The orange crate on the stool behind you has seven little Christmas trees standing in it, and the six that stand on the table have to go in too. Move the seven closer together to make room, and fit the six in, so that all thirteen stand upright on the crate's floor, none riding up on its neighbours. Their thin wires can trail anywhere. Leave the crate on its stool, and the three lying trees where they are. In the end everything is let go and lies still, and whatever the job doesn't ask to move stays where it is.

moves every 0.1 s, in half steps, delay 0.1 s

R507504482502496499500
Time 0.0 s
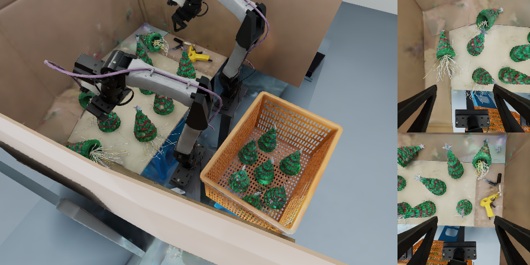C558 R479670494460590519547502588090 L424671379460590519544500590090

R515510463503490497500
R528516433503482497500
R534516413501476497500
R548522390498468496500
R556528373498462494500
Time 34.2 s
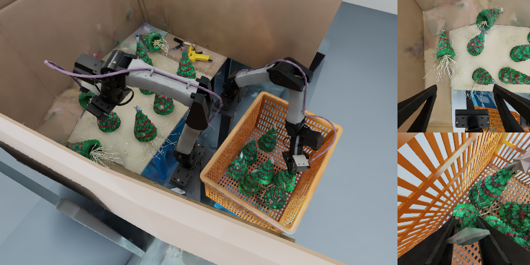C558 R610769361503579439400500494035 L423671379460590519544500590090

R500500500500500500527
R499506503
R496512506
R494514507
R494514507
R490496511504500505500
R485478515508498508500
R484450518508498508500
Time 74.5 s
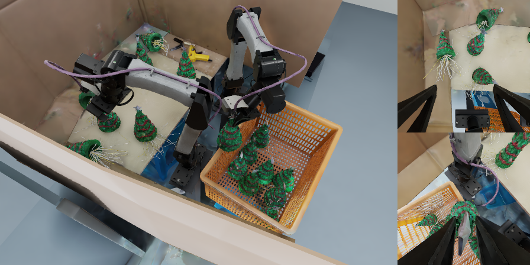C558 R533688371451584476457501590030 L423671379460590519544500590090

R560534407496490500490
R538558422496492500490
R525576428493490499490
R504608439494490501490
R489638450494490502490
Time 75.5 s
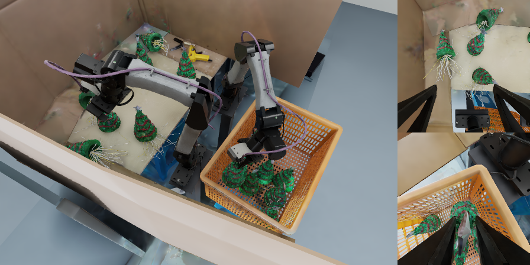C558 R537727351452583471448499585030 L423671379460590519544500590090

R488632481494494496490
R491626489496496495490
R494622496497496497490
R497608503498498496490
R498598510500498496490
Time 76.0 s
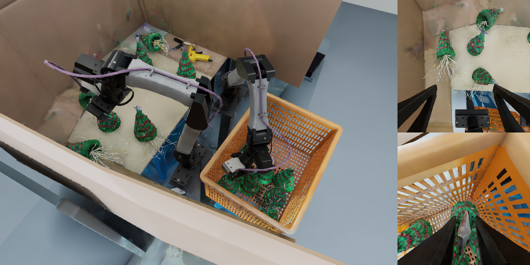C558 R533754349452582470446499584030 L423671379460590519544500590090

R498580512
R497568514502500495490
R498560516
R499556518505500496490
R502544514
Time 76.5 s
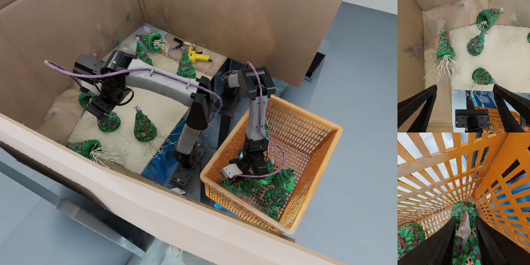C558 R533765349452582469446499584030 L423671379460590519544500590090

R504534509502498495490
R503522507
R504514505
R502514510
R501516513504500494490
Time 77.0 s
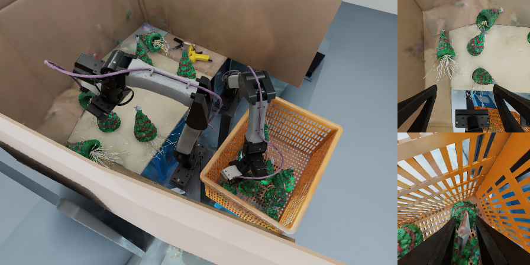C558 R533767348452582468445500584030 L423671379460590519544500590090

R502516514505500496490
R502516514505500496490
R502516514
R500514515
R499510513
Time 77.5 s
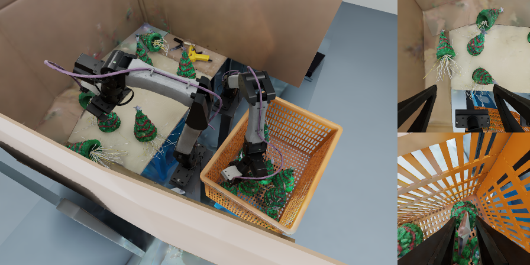C558 R534769349453583469445500583030 L423671379460590519544500590090

R498506510
R500502504
hold
hold
R499500503500500500534
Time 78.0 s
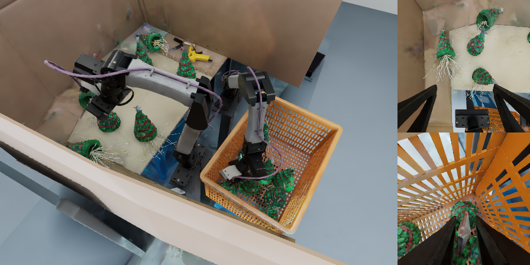C558 R534769350454583470445500584030 L423671379460590519544500590090

R499500503500500500534
R501500502500500500528
hold
hold
hold
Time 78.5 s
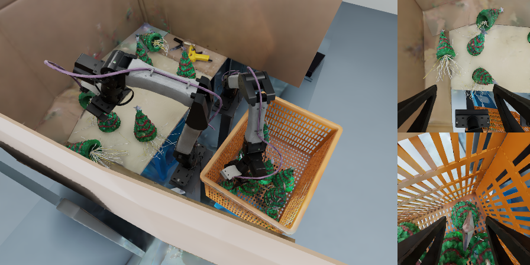C558 R534769350454583469445500584062 L423671379460590519544500590090

hold
R500480509504500500500
R497462514507500501500
R497434514507500501500
R498410512505500502500
R501386513504500500500
R504376520507500501500
R510362533509498500500
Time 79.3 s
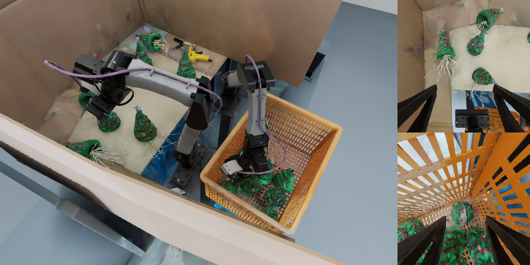C558 R533754352453584472445498584062 L423671379460590519544500590090

R513352540507498501500
R511358545502496499500
R509370551499494498500
R489402570501494497500
R474432592504492500500
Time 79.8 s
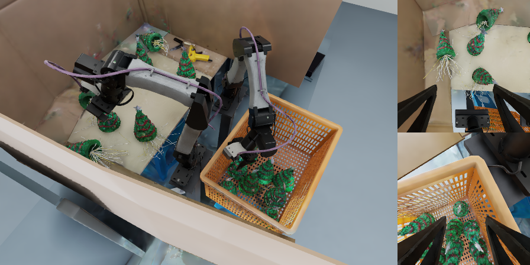C558 R534727358455583468444502583062 L423671379460590519544500590090

R451458619509490500500
R436466630510490498500
R423470634509492496500
R421470630509494496500
R419476624509496496500
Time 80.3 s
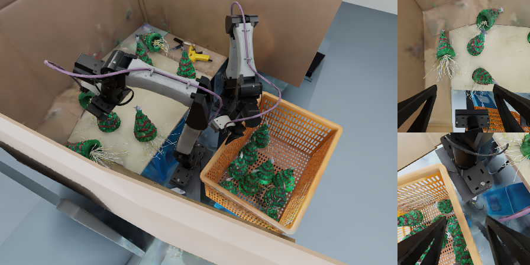C558 R519719385454584470445500583062 L423671379460590519544500590090

R417480621509498496500
R416480617509504496500
R418480612508506494500
R419476605507510495500
R422476601502512495500
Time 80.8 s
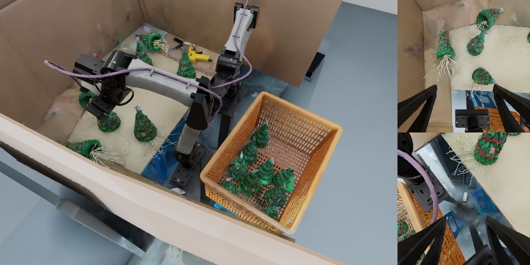C558 R497713411450584479461500592062 L423671379460590519544500590090

R422472597500512496500
R419466590499512498500
R413454586496510502500
R404440581493508505500
R397434584492506508500
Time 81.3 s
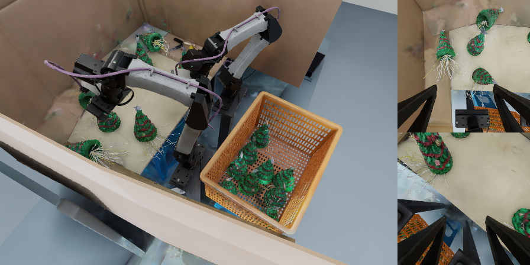C558 R479709437449586495488498599062 L423671379460590519544500590090

R393432585492502512500
R392430588493498514500
R394428592493496514500
R393426594496492515500
R394428598495490513500
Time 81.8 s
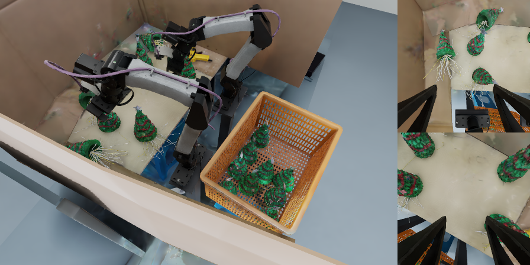C558 R460701462451587502503499600062 L423671379460590519544500590090

R401434599496486511500
R407436601495486509500
R411440602495484509500
R413446601494482507500
R416456593494480507500
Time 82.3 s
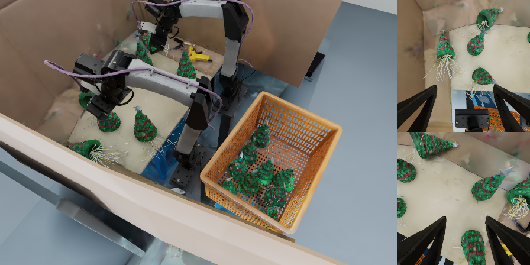C558 R441692489449586503505500600062 L423671379460590519544500590090

R417464584494478507500
R429478561493478505500
R435484546494480507500
R448490527494484507500
R455490517495486509500
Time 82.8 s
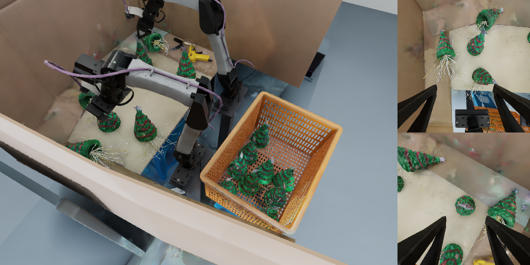C558 R427690507449586500500500600062 L423671379460590519544500590090

R471488504494488507500
R481484495494490507500
R489484490494492507500
R491484489494492507500
R489486490495492509500
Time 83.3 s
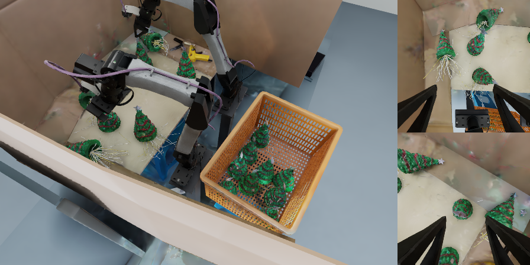C558 R424690509449586499498500600062 L423671379460590519544500590090

R489486490495492509500
R488486492497494508500
R491488495498496505500
R493494499
hold
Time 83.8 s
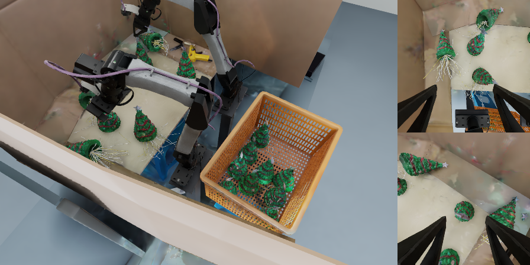C558 R423687507445584496495501600062 L423671379460590519544500590090

R500508500
R503506501
hold
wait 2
R492518508504500505500
R483536512507500510500
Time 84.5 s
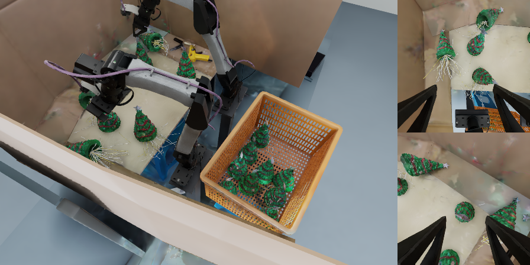C558 R422689507446584495495502600062 L423671379460590519544500590090

R483568512506500508500
R485574511507500510500
R487556510507500512500
R490542507507500512500
R493518505507500510500
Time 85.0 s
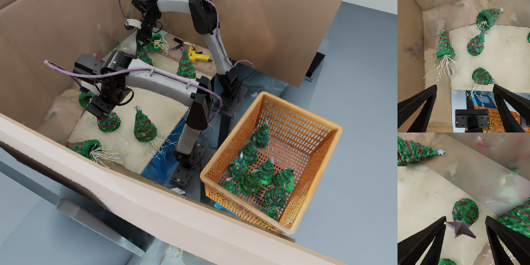C558 R423708507449586493495505600062 L423671379460590519544500590090

R496508502506500508500
R496492502506500508489
R496486502505500507490
R496480502505500507494
R496480502505500507500
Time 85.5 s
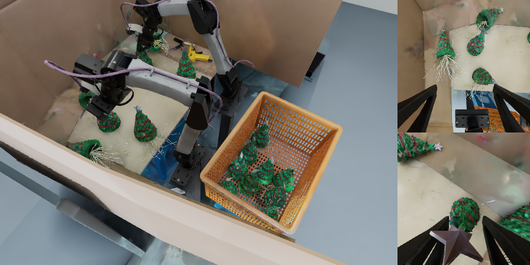C558 R423712507448585494495504600052 L423671379460590519544500590090

R496480502505500507500
R496480502505500507500
R498480501505500507460
R500484500504500505460
R502492504505502502464
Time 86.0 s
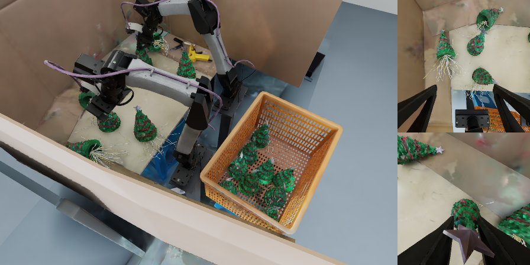C558 R423711507447584494494504600037 L423671379460590519544500590090

R497492503503500503464
R495490504503500503464
R503480501502500499490
R507468497498500496490
R511438495498500494490
R512408493498500494490
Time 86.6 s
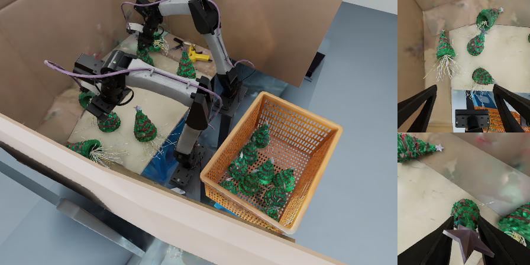C558 R424710507449586494495504600037 L423671379460590519544500590090

R505390496
R502392495498500501490
R500420496498500501490
R497452497498498501490
R500486496
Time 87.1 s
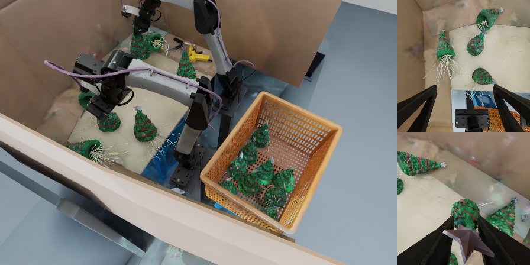C558 R423688508444583498495499600037 L423671379460590519544500590090

R500504496494498496490
R498512496494500496490
R497512497494500496490
R495510498
R495510498
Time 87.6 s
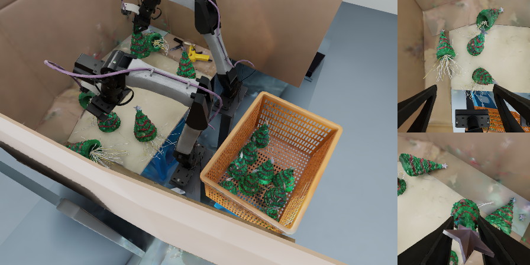C558 R423687508445584497495500600037 L423671379460590519544500590090

R493510499
R493510499
R497506497
hold
R498496496
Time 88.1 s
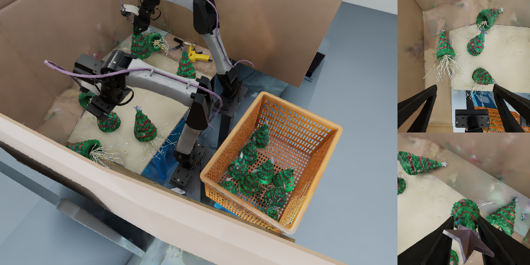C558 R423689508447585496495501600037 L423671379460590519544500590090

R497496497
R497496499
hold
hold
hold
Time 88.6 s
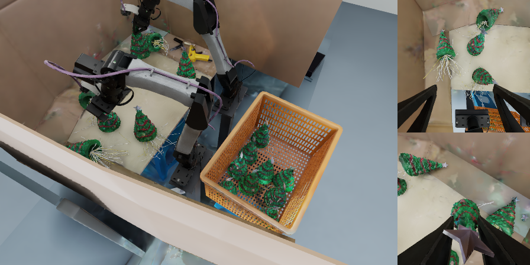C558 R423688508446584496495502600037 L423671379460590519544500590090

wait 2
R509502485503496501490
R516500471503494503490
R537500445503490503490
R550482424505488507490
R566462395507482510490
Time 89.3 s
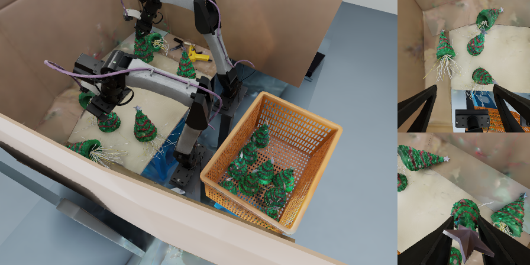C558 R428694502450586492494506600037 L423671379460590519544500590090

R572456379508478514490
R584466368507474510490
R593480362505474507490
R597490362504472505490
R601496365503470503490
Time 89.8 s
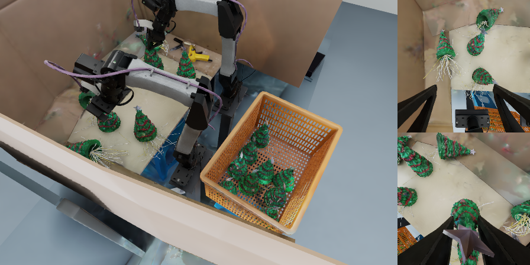C558 R446689475449585485478504598037 L423671379460590519544500590090

R604498368503470501490
R608502371502468499490
R615508372501466497490
R618512375502464495490
R620514379502460495490
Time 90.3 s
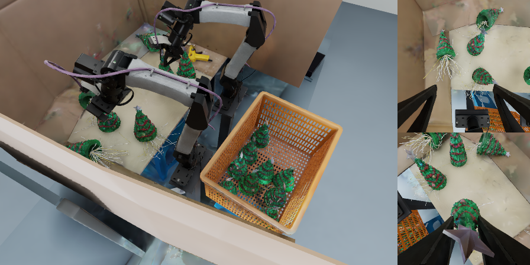C558 R466687446452583473454502589037 L423671379460590519544500590090

R618516384504458494490
R618518390504456494490
R616518395507452495490
R613518399506448498490
R609516399506444499490
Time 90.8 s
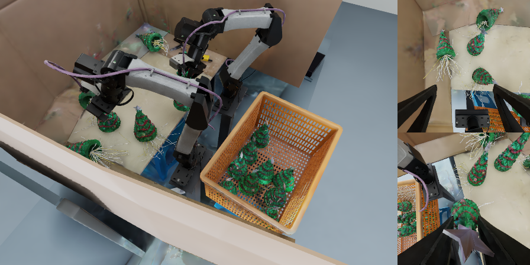C558 R489685418466582454422503562037 L423671379460590519544500590090

R606516397505442502490
R601514395503442503490
R597512391502446506490
R590508385499448507490
R588504377495452509490
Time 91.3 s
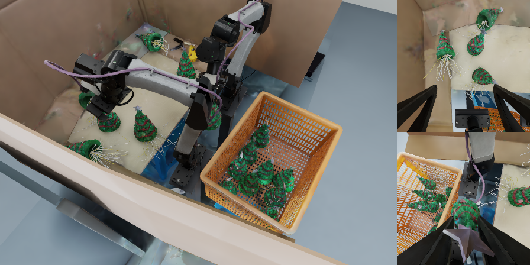C558 R516687395495584445401504516037 L423671379460590519544500590090

R587496373491456510490
R585488365486460513490
R587480358481460512490
R577492356481464511490
R571506358480464509490
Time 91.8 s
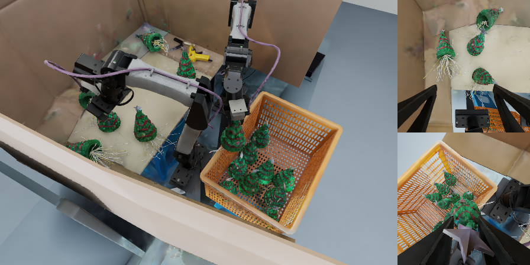C558 R539691370515585449402505480037 L423671379460590519544500590090

R561538365480466509490
R561560369479462507490
R561582380483460505490
R562592386483460505490
R554590398482462503490
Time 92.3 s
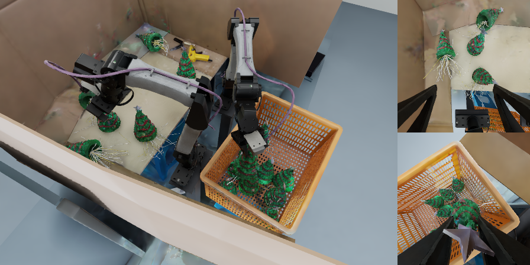C558 R551711349525586455409505459037 L423671379460590519544500590090

R547586408481464502490
R536580421481468502490
R528578433479470502490
R523580447481470502490
R519584453483470501490
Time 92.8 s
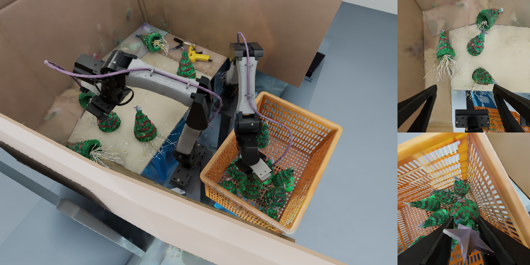C558 R557734338533585460418505444037 L423671379460590519544500590090

R516586461486474502490
R511584465486478502490
R507578471486482502490
R503574472486486502490
R503570477487490501490
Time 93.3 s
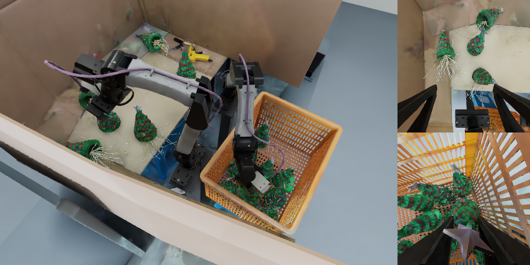C558 R559753336537585464424505435037 L423671379460590519544500590090

R503566481489492500490
R503556486491494500490
R500550491492496501490
R500546500
R500540500
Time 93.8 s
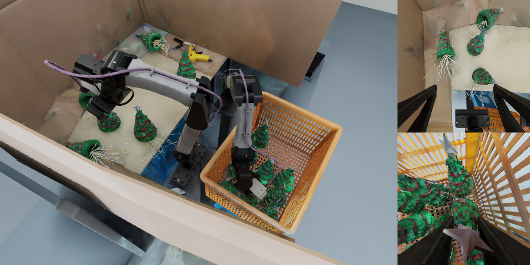C558 R560767334538584463426504433037 L423671379460590519544500590090

R499528498
R499518494494498502490
R499508492494498502490
R499504494
R498502494
